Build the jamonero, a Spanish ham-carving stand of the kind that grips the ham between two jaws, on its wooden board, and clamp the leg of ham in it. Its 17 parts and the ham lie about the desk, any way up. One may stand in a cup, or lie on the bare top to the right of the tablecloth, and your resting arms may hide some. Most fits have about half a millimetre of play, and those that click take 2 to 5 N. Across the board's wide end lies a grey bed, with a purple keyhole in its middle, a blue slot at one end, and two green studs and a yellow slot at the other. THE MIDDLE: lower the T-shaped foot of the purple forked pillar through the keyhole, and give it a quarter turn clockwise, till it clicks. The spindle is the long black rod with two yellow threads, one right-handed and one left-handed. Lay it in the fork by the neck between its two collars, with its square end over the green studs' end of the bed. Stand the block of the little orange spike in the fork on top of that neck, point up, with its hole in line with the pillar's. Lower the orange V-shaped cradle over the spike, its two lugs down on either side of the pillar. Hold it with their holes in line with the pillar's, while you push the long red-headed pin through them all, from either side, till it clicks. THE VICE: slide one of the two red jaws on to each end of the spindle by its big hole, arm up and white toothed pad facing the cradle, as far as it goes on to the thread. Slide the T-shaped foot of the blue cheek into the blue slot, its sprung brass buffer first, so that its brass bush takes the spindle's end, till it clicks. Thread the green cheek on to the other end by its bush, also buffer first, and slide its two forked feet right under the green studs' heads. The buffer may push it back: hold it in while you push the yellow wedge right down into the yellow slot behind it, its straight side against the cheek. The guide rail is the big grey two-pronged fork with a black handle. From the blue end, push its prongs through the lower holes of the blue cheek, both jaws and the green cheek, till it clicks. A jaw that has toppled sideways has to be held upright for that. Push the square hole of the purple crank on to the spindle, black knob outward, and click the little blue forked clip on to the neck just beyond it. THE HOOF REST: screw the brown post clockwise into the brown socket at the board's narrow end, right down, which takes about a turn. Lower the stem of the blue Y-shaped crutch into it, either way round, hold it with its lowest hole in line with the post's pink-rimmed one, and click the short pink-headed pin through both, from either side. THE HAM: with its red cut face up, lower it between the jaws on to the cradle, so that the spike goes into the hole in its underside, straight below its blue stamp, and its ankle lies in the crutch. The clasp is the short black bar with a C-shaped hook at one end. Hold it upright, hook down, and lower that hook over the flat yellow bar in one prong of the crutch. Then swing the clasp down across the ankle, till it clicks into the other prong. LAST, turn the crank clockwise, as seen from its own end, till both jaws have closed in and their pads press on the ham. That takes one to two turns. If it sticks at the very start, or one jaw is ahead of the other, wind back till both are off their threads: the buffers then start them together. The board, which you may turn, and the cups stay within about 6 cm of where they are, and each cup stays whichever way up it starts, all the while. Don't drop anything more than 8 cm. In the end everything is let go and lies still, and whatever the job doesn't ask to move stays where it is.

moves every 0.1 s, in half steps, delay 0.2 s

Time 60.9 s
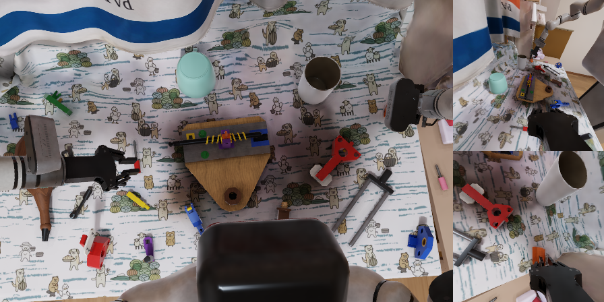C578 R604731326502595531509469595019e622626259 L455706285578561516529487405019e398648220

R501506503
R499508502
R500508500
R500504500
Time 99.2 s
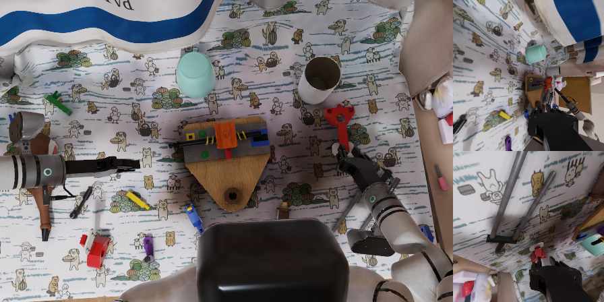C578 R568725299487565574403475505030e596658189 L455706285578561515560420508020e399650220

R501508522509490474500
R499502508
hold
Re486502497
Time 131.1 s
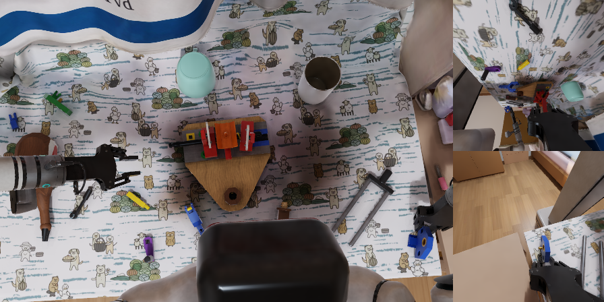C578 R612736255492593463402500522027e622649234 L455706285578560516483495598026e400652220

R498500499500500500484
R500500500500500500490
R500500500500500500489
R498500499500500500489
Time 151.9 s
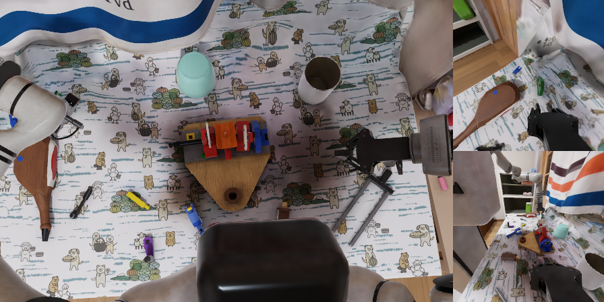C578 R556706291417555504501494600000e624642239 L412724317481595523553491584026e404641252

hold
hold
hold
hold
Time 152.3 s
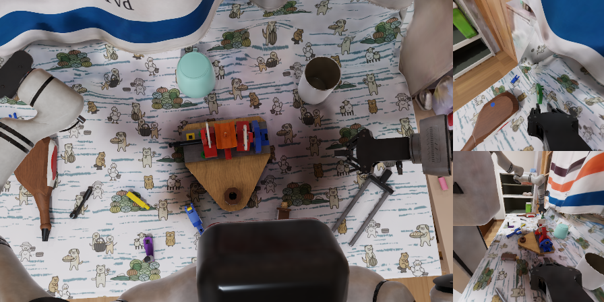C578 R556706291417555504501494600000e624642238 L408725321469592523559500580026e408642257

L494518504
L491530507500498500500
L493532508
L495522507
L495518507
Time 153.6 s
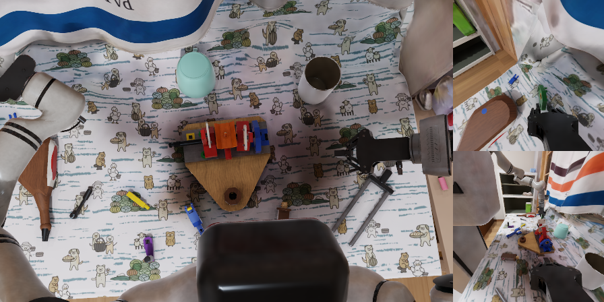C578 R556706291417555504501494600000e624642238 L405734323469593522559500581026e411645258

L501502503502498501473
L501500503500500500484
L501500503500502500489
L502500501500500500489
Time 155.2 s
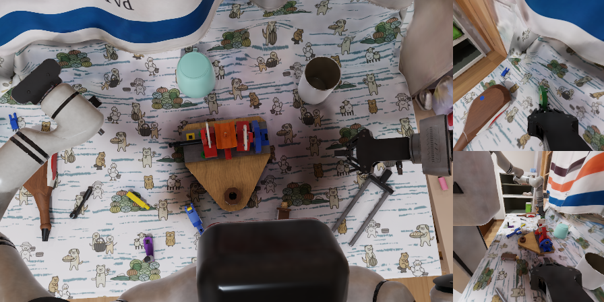C578 R556706291417555504501494600000e624642238 L422729318475593526572500569012e410645256

L606494436500536500490
L607494434500540500490
L607492434502542501490
L594492445504546501490
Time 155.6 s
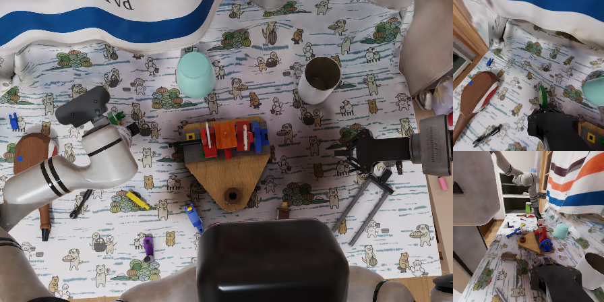C578 R556706291417555504501494600000e624642238 L444728305483593531587500549012e412648256

L580494454504550499490e514500514
L561504477504534501490e517500517
L550512497504520501490
L530508504503510499490
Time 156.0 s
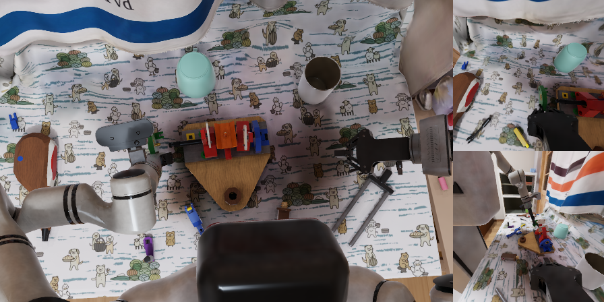C578 R556706291417555504501494600000e624642238 L462727293493593537598500519012e416651258

L514502503
hold
hold
hold
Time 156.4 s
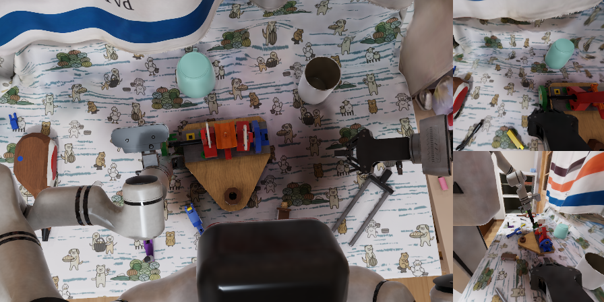C578 R556706291417555504501494600000e624642238 L467729293495592538599500512012e418652259

hold
L503500499501498496490
L505500498501498492490
L506502496501498490490
L505500498501498492490
L505500498501500492490
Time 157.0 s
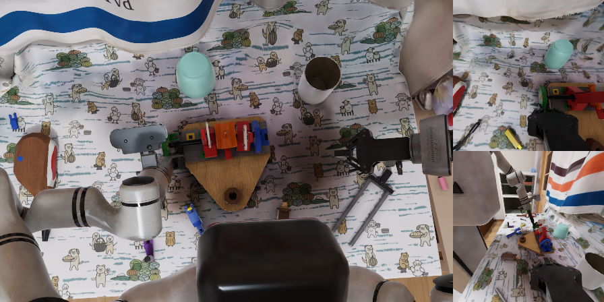C578 R556706291417555504501494600000e624642238 L468729293499592539599496513012e417652258

L506500500501500492490
L506500502
L509500503
L512500502499500502490
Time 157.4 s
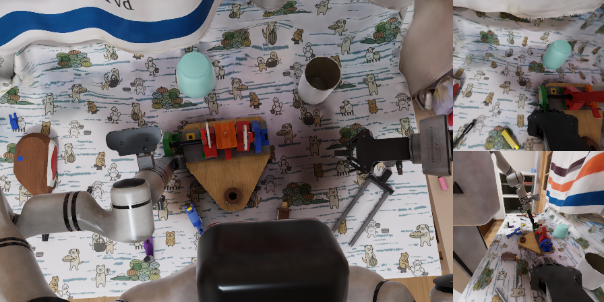C578 R556706291417555504501494600000e624642238 L469729293503592539599491513012e415652256

L512500502
L512500502499500508490
L510500501500500513490
L513500500499500508490
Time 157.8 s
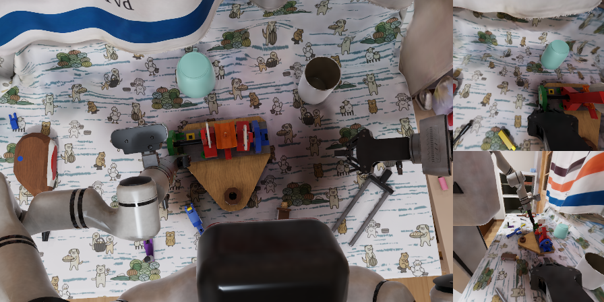C578 R556706291417555504501494600000e624642238 L471729294503592539599492513012e417652257

L513500500498500506490
L511500500
L513500498499500502490
L513500500
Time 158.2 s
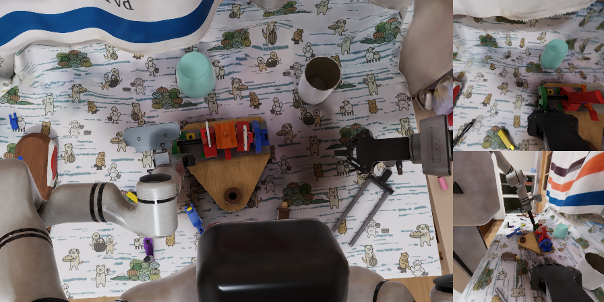C578 R556706291417555504501494600000e624642238 L473729294496592538599498513012e424654262

L513502500
L513502500
L513502498
L500500500
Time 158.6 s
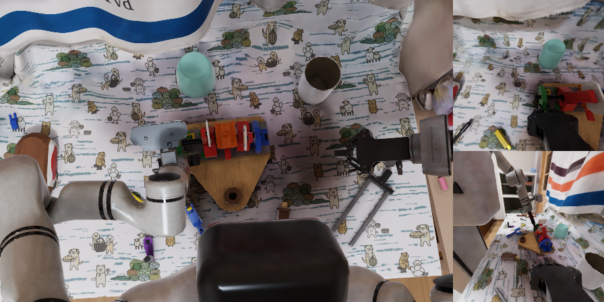C578 R556706291417555504501494600000e624642238 L475729295495592538599499513012e427654263

L500500500
hold
hold
hold
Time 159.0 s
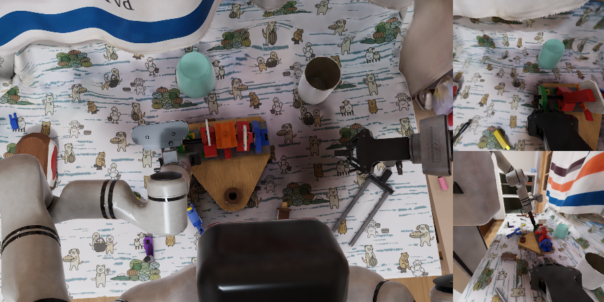C578 R556706291417555504501494600000e624642238 L476729295496592538599499513012e427654263

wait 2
L503500499501500503490
L507500498
L511502498
L511502498
L513502498
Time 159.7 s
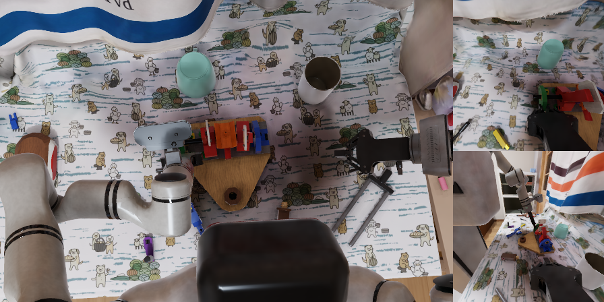C578 R556706291417555504501494600000e624642238 L477729295495592538599500514012e429655264

L515502499
L515502499
L513502498
L514502497
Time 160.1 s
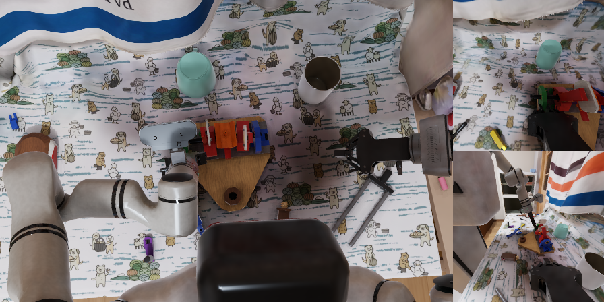C578 R556706291417555504501494600000e624642238 L479729295494592539599500514012e431655264

L512502496
L511502498
L508502496
L508502496
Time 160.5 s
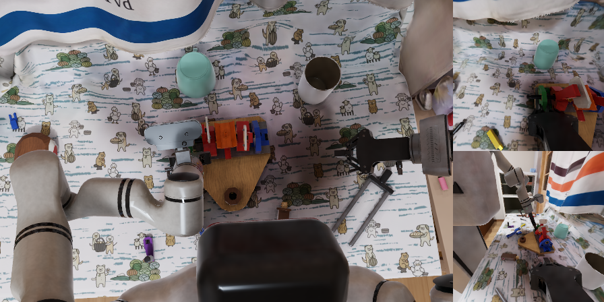C578 R556706291417555504501494600000e624642238 L481729296494592539599500514012e433656265

L508502496
L509502499
L500500500500500500490
hold
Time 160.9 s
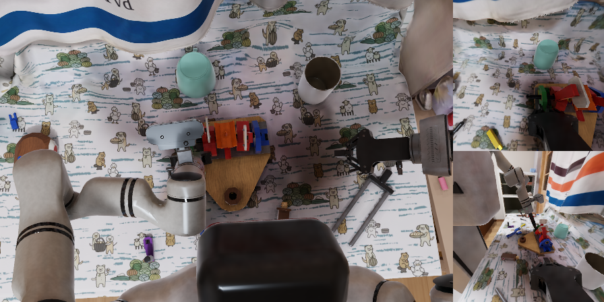C578 R556706291417555504501494600000e624642238 L481728296494592539599501514012e434656265

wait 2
L499500497497502501490
L497500497
L498500495
L499500496
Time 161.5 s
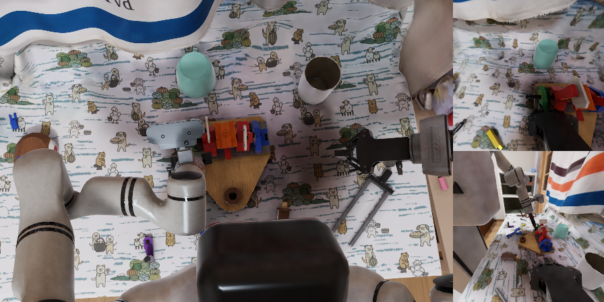C578 R556706291417555504501494600000e624642238 L481728295494592538599501513012e434656266

hold
hold
hold
hold
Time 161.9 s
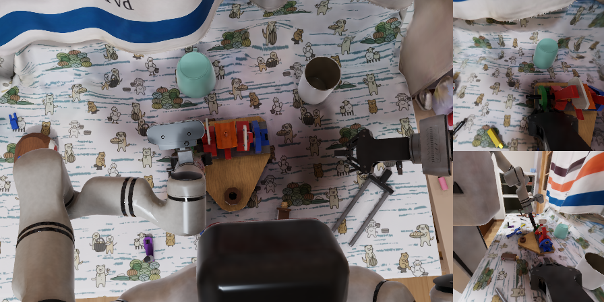C578 R556706291417555504501494600000e624642238 L481728295494592538599501513012e435656266

L503500499
L506500500
L510500501
L512500502
L512500502
L512500502
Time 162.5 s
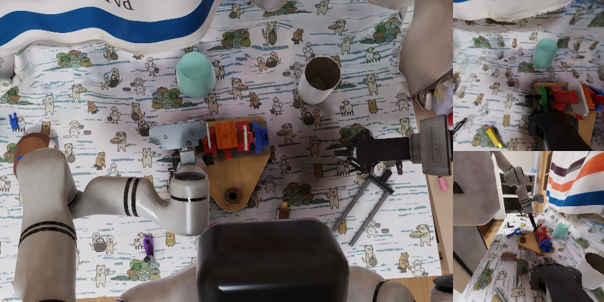C578 R556706291417555504501494600000e624642238 L482728295493592538599502513012e436656266

L511500500499500497490
L511500500
L508500501
L506500500
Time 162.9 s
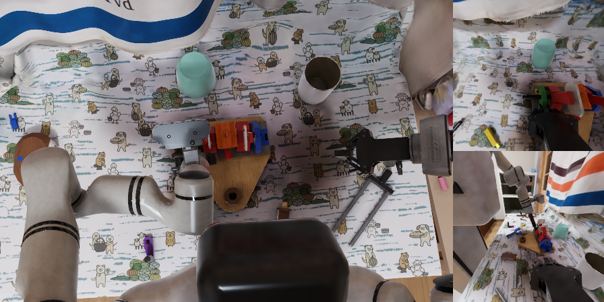C578 R556706291417555504501494600000e624642238 L484728295493592538599502513012e437656266

L504500499
L504500499
L504500499
L504500499
L504500499
L504500499
L500500500498500499514
L498500499498500499506
hold
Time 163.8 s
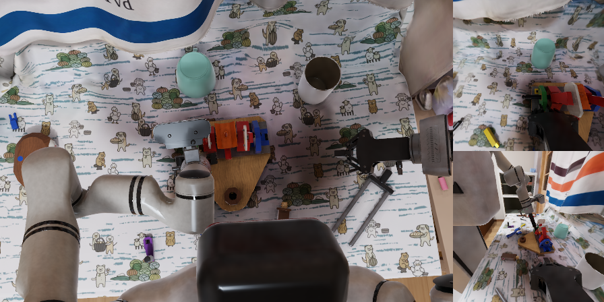C578 R556706291417555504501494600000e624642238 L484728295494592538599501513012e437656266

L493498502
L496500501
L495500502
L495500502
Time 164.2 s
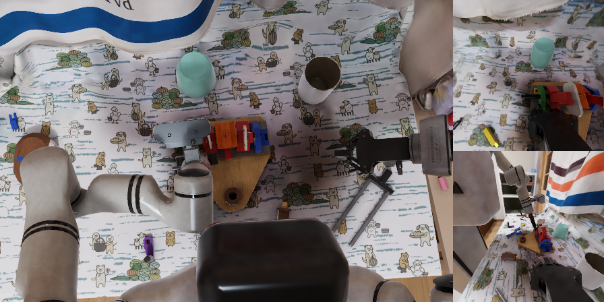C578 R556706291417555504501494600000e624642238 L485728295495593537599501513017e437656266

L495500502
L496500501
L496500501
L496500501
L496500501
L496500501
L496500501
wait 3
L500480494
L501460485
L486468469494488494506
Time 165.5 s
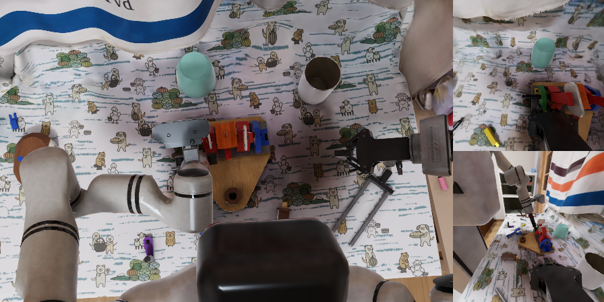C578 R556706291417555504501494600000e624642238 L484728295494593537599501513017e437656266

L467486456488476487506
L442508443479464482505
L434520434476458479500
L427526431473454482500
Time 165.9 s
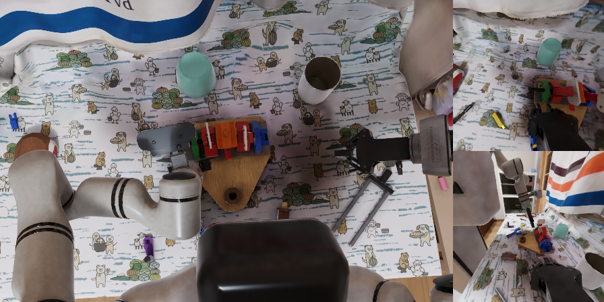C578 R556706291417555504501494600000e624642238 L480723288497595531597495525022e432656264

L429526432471454481500e414494427
L427520442470452483500e419482430
L424516451471452487500
L422510468469454491500
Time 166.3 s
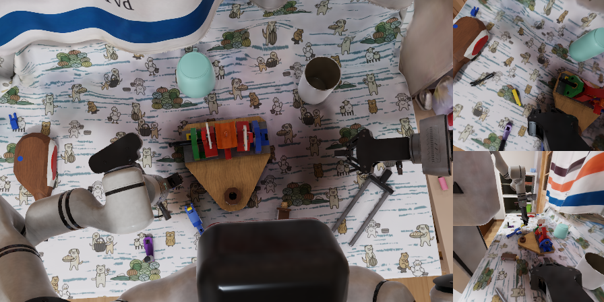C578 R556706291417555504501494600000e624642238 L468727276503599514585490552023e417658252

L423506479469454491500
L454502492483472494500
L484500496494490498500
L504498501
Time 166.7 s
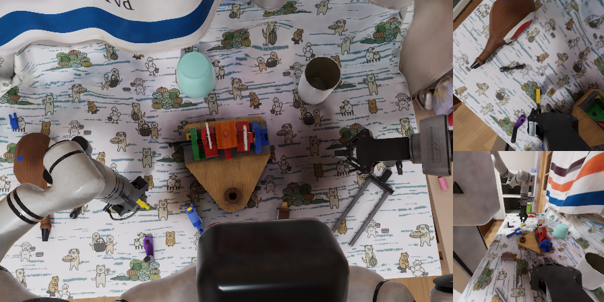C578 R556706291417555504501494600000e624642238 L452729269509599494561499579023e405653240

hold
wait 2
L499500504494474500500
L496500505490450499500
L495502502488442498500
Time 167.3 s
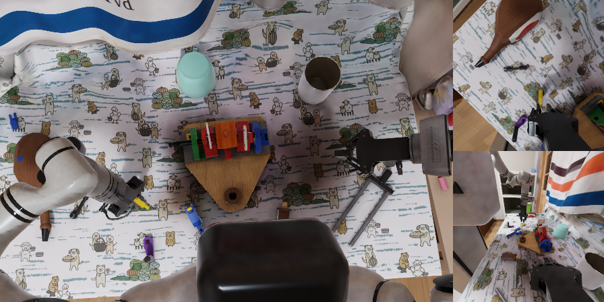C578 R556706291417555504501494600000e624642238 L451729269510599493559500580023e404652239

L496502501487440500500
L495502502485442499500
L497502503485442499500
L495502502485440501500
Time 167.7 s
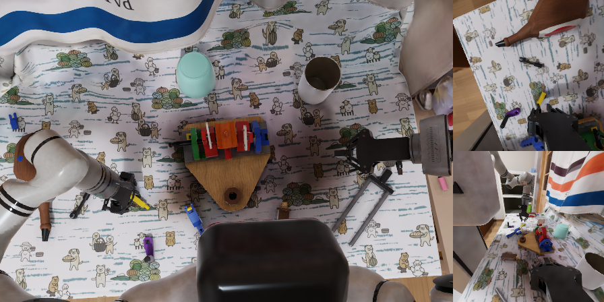C578 R556706291417555504501494600000e624642238 L449729270515598489517508598023e405654238

L496502501485442501500
L495502502483442500500
L495502502482442502500
L497500503482444502500
